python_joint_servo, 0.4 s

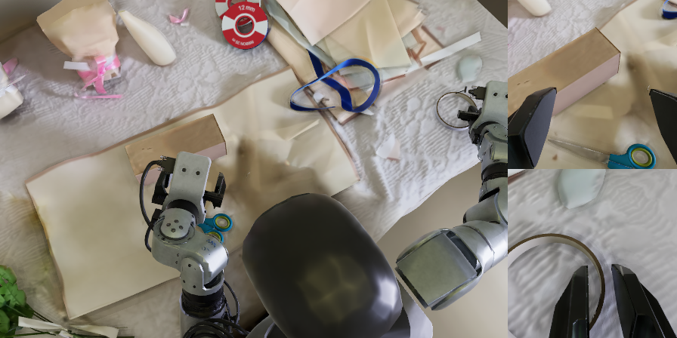R joints -14 -53 -10 53 57 15 11, 216 -515 13, 59 -50 -63, -65 -76 -1, 16. L joints -38 5 -17 -34 49 82 -64, 320 32 132, 66 -50 -56, -66 -74 -11, 71. Camera -2 105 961, 32 -18 -93, -49 -87 0
right.servo_j([-0.242, -0.924, -0.174, 0.924, 1.000, 0.268, 0.184])
right.gripper.move(0.016)
left.servo_j([-0.668, 0.092, -0.305, -0.590, 0.853, 1.436, -1.124])
left.gripper.move(0.071)

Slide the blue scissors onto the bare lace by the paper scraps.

right.servo_j([-0.090, -1.009, -0.260, 0.674, 1.115, 0.407, 0.071])
right.gripper.move(0.017)
left.gripper.move(0.072)
